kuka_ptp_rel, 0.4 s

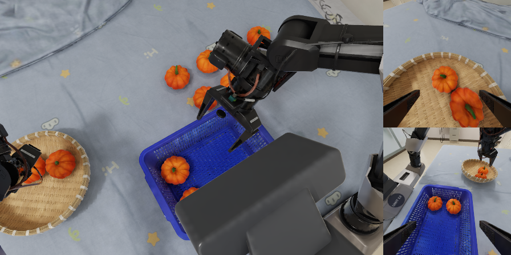R joints 29 100 -95 55 24 -69, 308 -104 237, -8 56 -83, 99 15 1, 94. L joints -4 119 -103 28 14 -27, 523 330 122, 46 18 -87, 44 -89 5, 90. Camera 176 46 747, 31 -20 -93, -54 -84 0

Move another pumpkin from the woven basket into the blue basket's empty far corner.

R: GRIP(94.1)
L: PTP_REL {A1 1.11, A2 4.14, A3 -7.81, A4 4.22, A5 0.94, A6 0.39}
L: GRIP(91.1)
